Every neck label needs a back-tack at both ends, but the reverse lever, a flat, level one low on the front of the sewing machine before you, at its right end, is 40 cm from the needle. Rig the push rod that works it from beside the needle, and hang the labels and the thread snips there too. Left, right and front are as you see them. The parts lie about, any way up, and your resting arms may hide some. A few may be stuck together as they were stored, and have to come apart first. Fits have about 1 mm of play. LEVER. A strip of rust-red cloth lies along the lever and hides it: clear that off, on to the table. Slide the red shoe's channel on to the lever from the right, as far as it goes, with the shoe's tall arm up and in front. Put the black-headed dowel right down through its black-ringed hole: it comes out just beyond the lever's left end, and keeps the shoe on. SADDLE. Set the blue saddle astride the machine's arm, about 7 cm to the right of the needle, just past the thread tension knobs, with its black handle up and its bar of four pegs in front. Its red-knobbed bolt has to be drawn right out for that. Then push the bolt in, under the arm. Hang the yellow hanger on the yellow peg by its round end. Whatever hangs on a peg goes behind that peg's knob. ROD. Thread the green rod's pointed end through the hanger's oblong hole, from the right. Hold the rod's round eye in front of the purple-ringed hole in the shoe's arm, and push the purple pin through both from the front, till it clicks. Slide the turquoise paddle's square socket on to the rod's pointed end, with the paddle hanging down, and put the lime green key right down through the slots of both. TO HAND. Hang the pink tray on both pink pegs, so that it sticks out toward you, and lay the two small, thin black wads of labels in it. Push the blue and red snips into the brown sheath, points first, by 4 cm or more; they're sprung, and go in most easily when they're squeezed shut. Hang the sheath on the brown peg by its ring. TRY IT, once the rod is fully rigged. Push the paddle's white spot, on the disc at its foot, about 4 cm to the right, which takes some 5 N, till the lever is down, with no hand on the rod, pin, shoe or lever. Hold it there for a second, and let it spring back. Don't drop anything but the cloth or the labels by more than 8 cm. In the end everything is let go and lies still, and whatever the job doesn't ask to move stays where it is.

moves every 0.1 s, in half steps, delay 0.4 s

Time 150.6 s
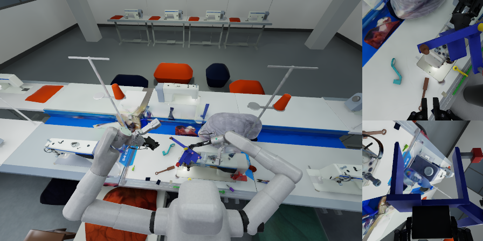C550 R515704359411546499461423450056e627671303 L464684353549581533556500417009e398663271

R517486510527484487490e490474497
R515492508527484487490e489470495
R515496510529484487490
R511498511529484489490
R507500511529484491490
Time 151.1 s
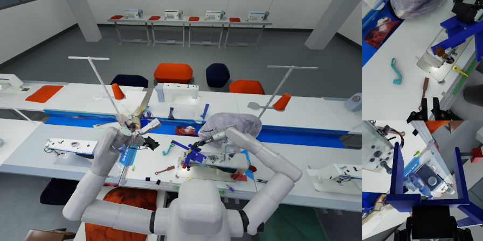C550 R519701360418557497461440431056e626668304 L464684353549581533556500417009e398663271

R505504510529482491490e493476493
R505508506529482491490e493474491
R505512508531482491490
R503514510529482493490
R503512508518490496490
